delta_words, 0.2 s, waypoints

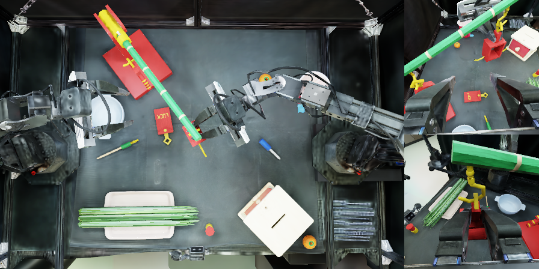R -4 703 48, -83 32 -45, -48 -2 88, 12. L -151 663 101, 86 50 12, 14 1 -99, 56. Camera 1005, 2 100 6, 100 -2 0

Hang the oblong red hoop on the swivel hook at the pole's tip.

R right 3 down 2 near 5 tipnear 1 cw 7 tipright 1 close 12 L right 0 tipaway 0 open 1
